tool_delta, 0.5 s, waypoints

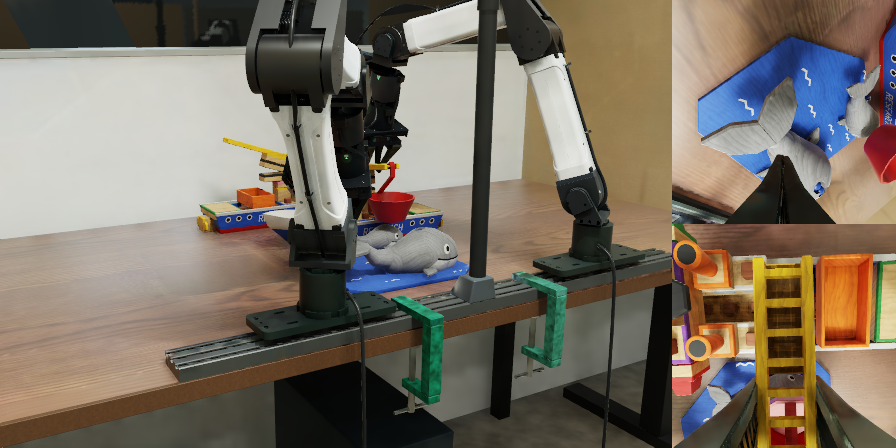R 67 222 1350, -13 95 28, 90 -1 44, 32. L 25 258 1102, 8 91 41, 0 -41 91, 0. Camera 379, 0 24 97, 100 0 0

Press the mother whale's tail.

R500500500500501500497 L498491526500500500500
